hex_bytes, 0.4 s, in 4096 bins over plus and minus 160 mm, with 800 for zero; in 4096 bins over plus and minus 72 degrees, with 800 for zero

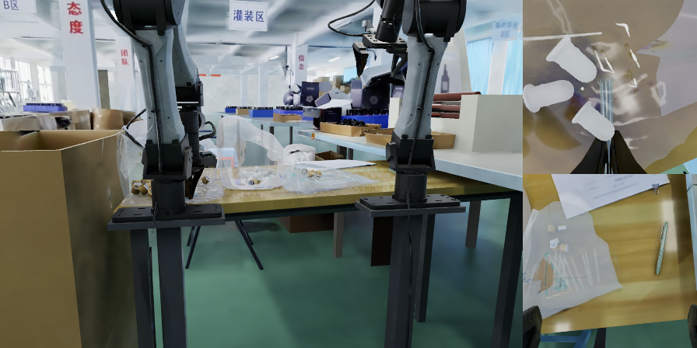R 316 -91 1028, -8 88 47, 98 0 17, 98. L -173 207 836, 0 100 -1, 94 -1 -33, 6. Camera 220, 0 19 98, 100 0 0

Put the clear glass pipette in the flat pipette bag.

80080080080080080000083E9216227F88167F8FF8
